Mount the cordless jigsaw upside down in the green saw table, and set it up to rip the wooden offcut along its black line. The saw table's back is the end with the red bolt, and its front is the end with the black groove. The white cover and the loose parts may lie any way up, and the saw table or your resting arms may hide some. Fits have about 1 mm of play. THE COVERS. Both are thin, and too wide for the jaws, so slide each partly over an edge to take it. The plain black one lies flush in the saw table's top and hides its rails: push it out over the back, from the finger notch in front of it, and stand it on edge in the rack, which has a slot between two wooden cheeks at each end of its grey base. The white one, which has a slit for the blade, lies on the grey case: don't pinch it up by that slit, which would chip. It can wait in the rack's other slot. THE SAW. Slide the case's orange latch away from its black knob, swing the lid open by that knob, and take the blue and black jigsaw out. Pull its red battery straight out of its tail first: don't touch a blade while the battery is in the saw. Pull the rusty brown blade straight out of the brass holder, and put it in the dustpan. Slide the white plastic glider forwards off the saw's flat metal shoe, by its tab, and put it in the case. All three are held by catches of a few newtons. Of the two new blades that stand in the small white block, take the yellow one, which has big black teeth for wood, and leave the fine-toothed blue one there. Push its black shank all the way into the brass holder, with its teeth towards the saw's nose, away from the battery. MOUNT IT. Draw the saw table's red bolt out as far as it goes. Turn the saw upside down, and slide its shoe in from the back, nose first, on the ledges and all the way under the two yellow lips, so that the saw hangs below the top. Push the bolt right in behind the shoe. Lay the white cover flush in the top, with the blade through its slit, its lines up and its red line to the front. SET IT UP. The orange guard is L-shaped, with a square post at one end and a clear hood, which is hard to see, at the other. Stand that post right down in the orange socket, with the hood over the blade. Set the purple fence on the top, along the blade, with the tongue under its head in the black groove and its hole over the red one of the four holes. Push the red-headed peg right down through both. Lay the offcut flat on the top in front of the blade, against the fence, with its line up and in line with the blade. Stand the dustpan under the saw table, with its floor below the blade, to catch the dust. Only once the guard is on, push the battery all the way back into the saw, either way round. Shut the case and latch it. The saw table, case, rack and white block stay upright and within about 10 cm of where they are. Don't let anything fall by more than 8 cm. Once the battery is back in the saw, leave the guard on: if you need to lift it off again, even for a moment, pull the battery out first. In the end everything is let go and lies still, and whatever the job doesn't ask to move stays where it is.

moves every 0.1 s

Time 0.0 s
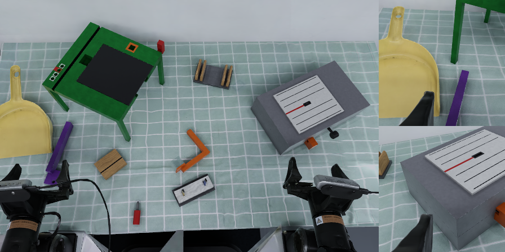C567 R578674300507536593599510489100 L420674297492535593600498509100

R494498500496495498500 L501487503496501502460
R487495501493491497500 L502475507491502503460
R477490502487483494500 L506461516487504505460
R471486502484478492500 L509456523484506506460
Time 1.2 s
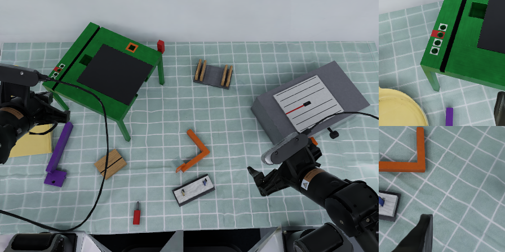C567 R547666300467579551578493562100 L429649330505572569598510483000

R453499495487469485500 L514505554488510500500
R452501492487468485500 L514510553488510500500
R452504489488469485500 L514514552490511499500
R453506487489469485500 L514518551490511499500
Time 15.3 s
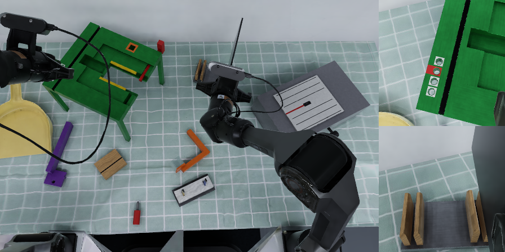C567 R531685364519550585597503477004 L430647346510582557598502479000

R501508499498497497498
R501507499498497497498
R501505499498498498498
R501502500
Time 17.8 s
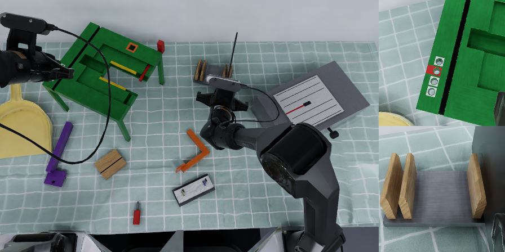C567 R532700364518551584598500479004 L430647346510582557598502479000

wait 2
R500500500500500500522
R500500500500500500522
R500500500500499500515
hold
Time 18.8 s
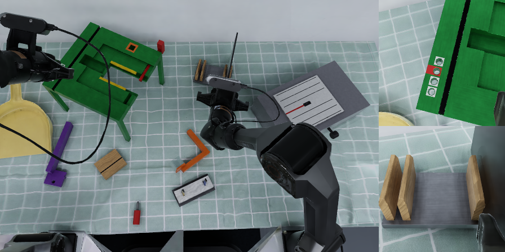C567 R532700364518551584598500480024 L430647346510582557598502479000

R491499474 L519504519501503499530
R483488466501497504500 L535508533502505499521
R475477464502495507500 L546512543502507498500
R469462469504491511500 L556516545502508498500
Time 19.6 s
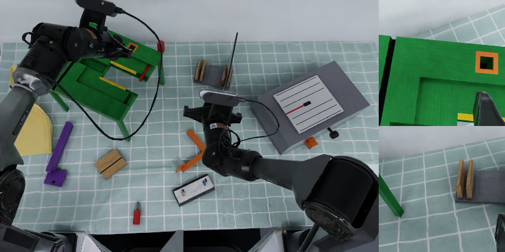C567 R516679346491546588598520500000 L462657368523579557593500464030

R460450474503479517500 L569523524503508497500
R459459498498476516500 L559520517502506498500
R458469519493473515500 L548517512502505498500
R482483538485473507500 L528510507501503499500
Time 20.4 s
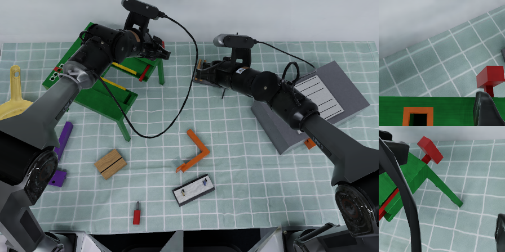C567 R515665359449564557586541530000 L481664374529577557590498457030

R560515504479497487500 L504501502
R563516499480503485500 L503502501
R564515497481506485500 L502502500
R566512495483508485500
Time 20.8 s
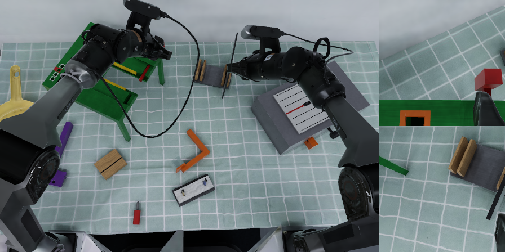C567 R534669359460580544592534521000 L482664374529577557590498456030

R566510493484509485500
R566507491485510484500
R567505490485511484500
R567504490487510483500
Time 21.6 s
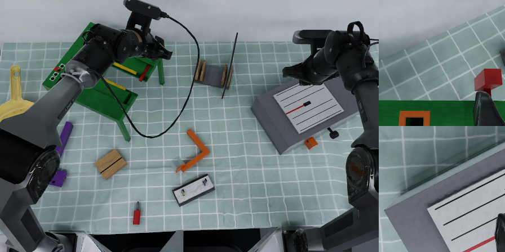C567 R581676354505598522600495503000 L482664374529577557590498456030

R563524509492478477500
R560525510491473478500
R559524511491472478500
R549519510492476482500
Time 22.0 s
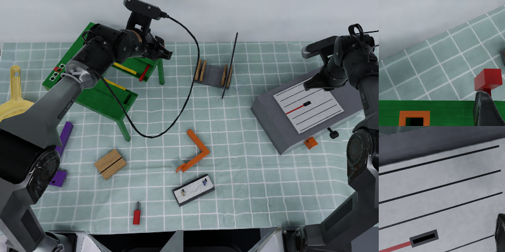C567 R601685356523596514591474531000 L482664374529577557590498456030

R540514509494480486500
R523507508497487492500
R511502507499493496500
R503499506501497499500
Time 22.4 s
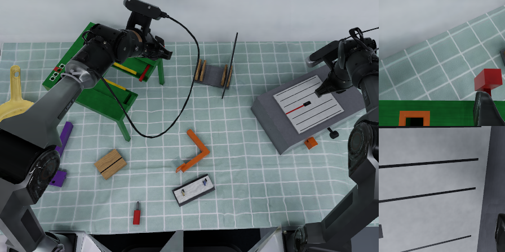C567 R609688356529595513584468544000 L482664374529577557590498456030

R501499506
R500499506
R500499506
R500499505
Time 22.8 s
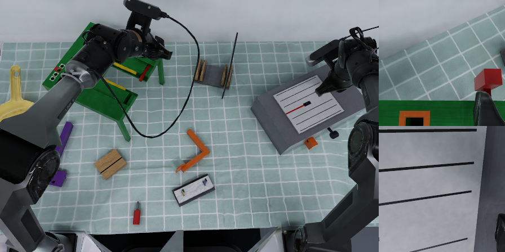C567 R609687357530594514583467544000 L482664374529577557590498456030

R500499503
hold
hold
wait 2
L501507506
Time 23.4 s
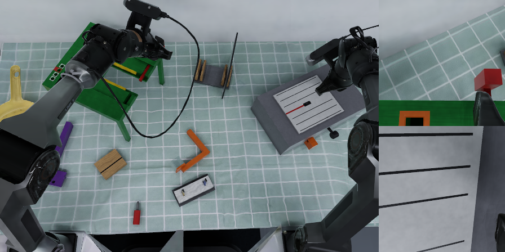C567 R609687358530594515583467545000 L482664374529577557590498456030

L502513512
L504518516
L504519516
L504516514
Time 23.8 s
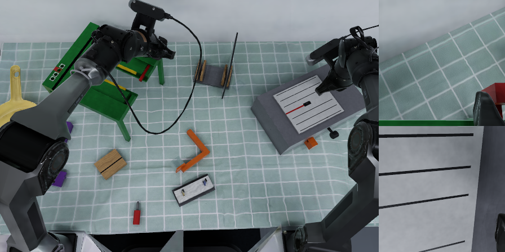C567 R609687358529594515583467545000 L484670378529577557590498457030

L503513512
L501507508
L500502505
L499499503
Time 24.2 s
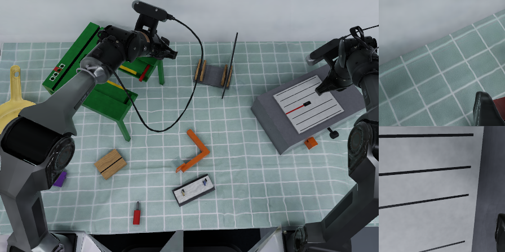C567 R609687358529594515583467545000 L485673381529577557590498457030

L498498502
L498499501500500499478
L498500501500500499478
L498500501500500499489
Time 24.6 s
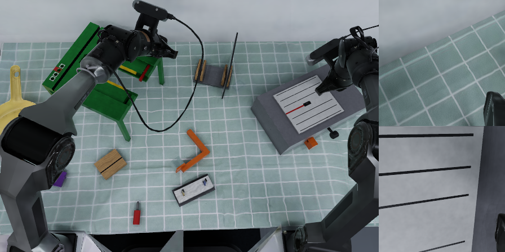C567 R609687358529594515583467545000 L485673381529577557590499456015

L499500500500500499493
L499500500500500499493
L499500500500500499493
hold
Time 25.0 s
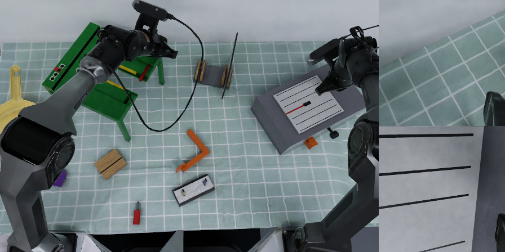C567 R609687358529594515583467545000 L485673381530577557590498456015

hold
hold
hold
hold
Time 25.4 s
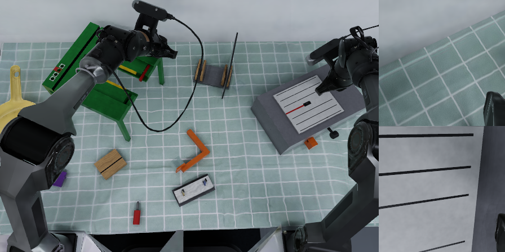C567 R609687358529594515583467545000 L485673381530576557590498456015

L502500505
L505499510
L508499514
L510498516
L507498511
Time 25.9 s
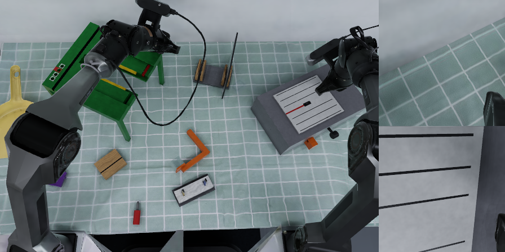C567 R609687358529594515583467545000 L487673385530576557590498456015

L504499506
L503499502
L502499501
L502499501
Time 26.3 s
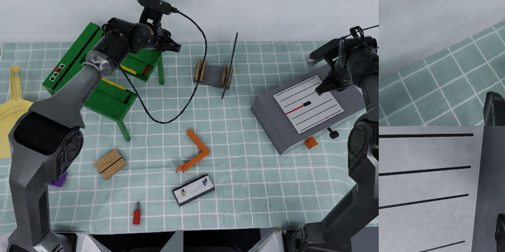C567 R609687358529594515583467545000 L488673386530576557590498455015

L502499501
hold
hold
hold
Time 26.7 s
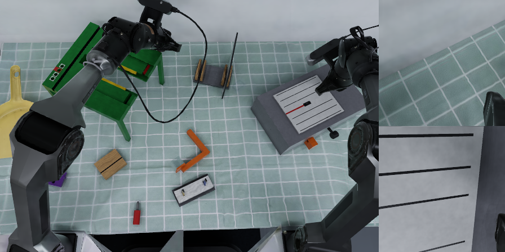C567 R609687358529594515583467545000 L488673386530577557589498455015

hold
hold
L500499500500499499516
L499499499500499499516
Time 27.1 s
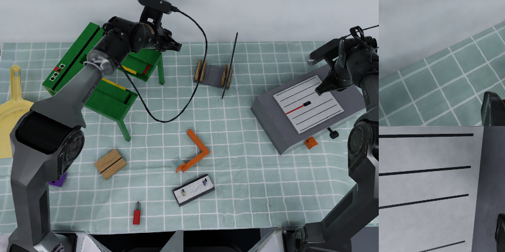C567 R609687358529594515583467545000 L488673386530576557590497457024

L499500499500500500511
L499501498
L499502497500502502500
L499501497500502502500
L499502497500502502500
L499502497500502502500
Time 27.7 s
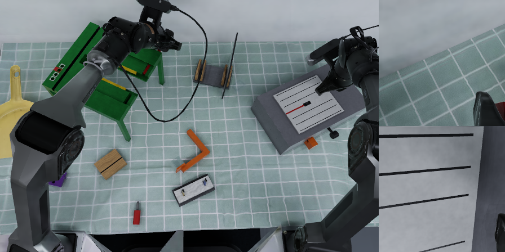C567 R609687358529594515583467545000 L488673386530576557591496458029

L499501498
hold
L500498499
L500498499
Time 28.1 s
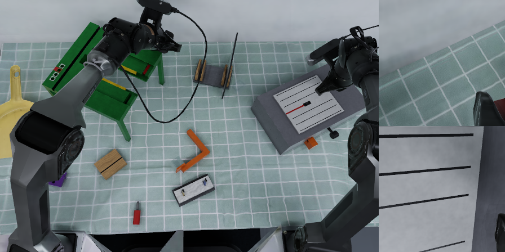C567 R609687358529594515583467545000 L488674386530577557590497457029

L500498499
L500498500
hold
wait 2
R501508499 L496490494
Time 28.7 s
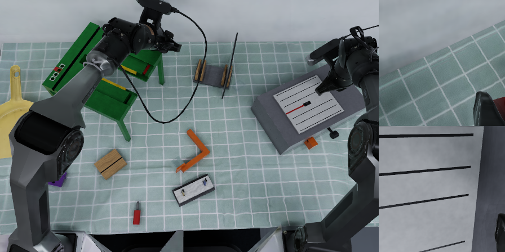C567 R609687358529594515583467545000 L488673386530577557590497457029

R501515499 L491481487
R501518499 L489467478
R500520498 L489458471500501499500
R501514497 L517467470499503491500
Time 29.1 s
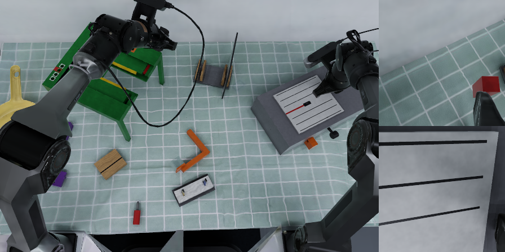C567 R609691359529595515583467545000 L485661379531575559590497456029

R501508497 L545479472499505483500
R493504493 L566493474498505476500
R484503490 L578500475498505473500
R476504485 L578498475498501470500
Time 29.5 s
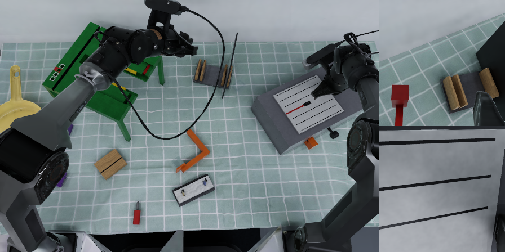C567 R607692357529594516584467544000 L504657371551565557584475452029

R472504483 L576496475497498468500
R470504483 L571502473495491467500
R470504483 L566507471492486466500
R470503483 L560511466489483463500
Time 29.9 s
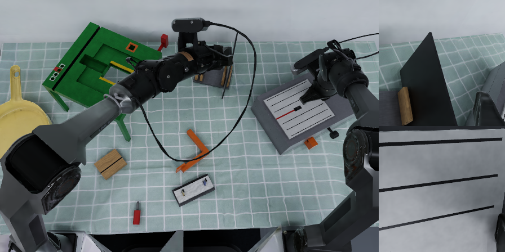C567 R599692353530594516583467544000 L528655362566544561574445461029

R471504483 L547513468488482467500
R480504487 L534511473491487472500
R481504487 L526512469492486472500
R479504486 L523513462492484469500
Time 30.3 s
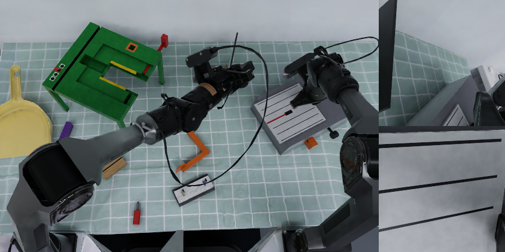C567 R592692350530594516583466544000 L539656352566528570556420479029

R482503487 L505528459491475473500
R489503490 L485541461489468477500
R500494494 L481557466488467480500
R507485497 L487566468488468480500
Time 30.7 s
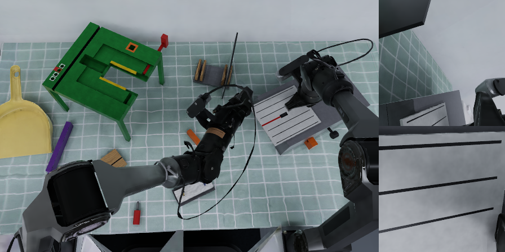C567 R589692349529594516583466544000 L538667339546519587535406502029

R512469500 L509567471490478478500
R516454503501501500500 L526564474492487477500
R509443492508506504500 L530550480496495480500
R500439481515511508500 L526539483497498483500
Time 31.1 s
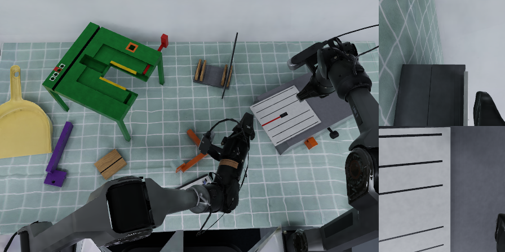C567 R593677349528594520585466540000 L544685332536517592511402514029

R493447476517512510500 L515524489499499490500
R492460475515511509500 L509512494500500495500
R494480482508508506500 L505506497
R497493489503504503500 L504505497
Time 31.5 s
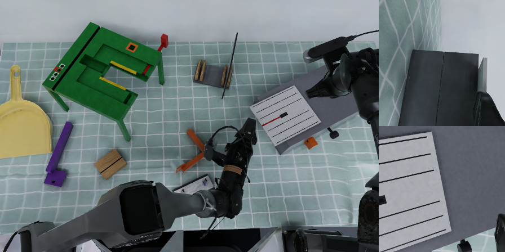C567 R591664344523592532591468526000 L546688330536515592504401514029

R499500495 L504506497
R500503495 L504506497
R500502496 L503505497
R500502496 L502503498
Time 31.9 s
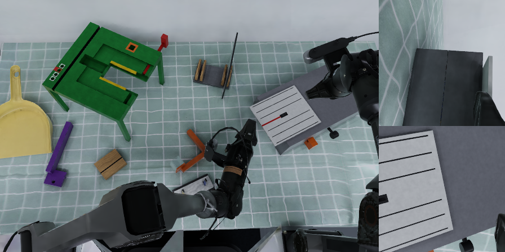C567 R591664343523592531591469526000 L546690330536515592504401514030

R500501497 L502501498
R500500498
hold
hold
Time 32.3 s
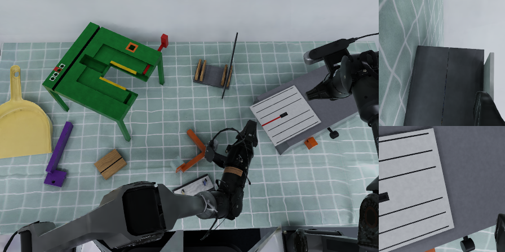C567 R591664342522592531592469526000 L547690330536515592504401514030

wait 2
L505500509
L511501517
L514502524501501500500
L514504528
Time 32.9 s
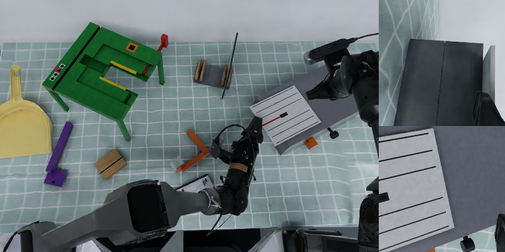C567 R591664342522592531592469525000 L551689333537513592502401513030

L511506528
L510505526
L505505518
L502504510
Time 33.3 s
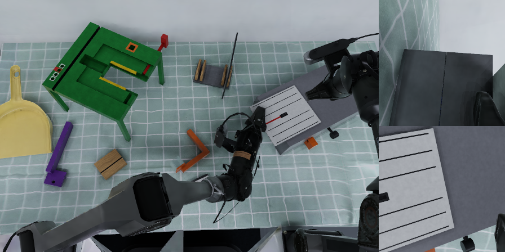C567 R591664342522592531592469525000 L554690340537513592502401513030

L499503505
L500503503
L500502503499501501471
L500502503499501501471
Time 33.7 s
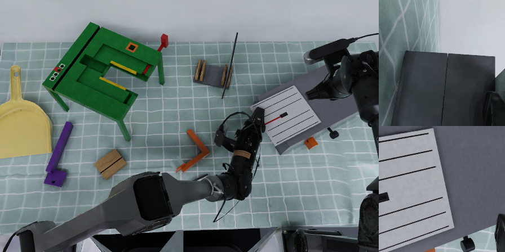C567 R591664342522592531592469525000 L554691341538513592503401513011

L500502502499500500484
L499502501
L499504501
L499504500
L499504500
L499504500
L499504500
L499504500
L499503500
L499503500
L499503500
L499502500
L499502500
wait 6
L500495499505500498497
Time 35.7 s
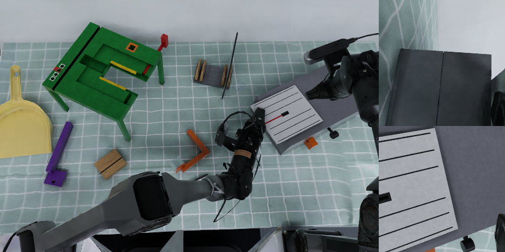C567 R591664342522592531592469525000 L554690341538512592502401512004

L500489498510500496497
L500477497511500495497
L500464498513500495497
L500455499510500495497
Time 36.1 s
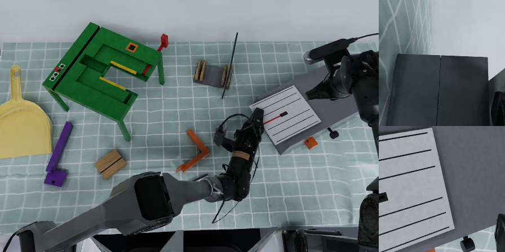C567 R591664342522592531592469525000 L554690341538508592502400508004

L501448499508500495497
L502453499507500495497
L503458499506500494497
L502466500506499493497
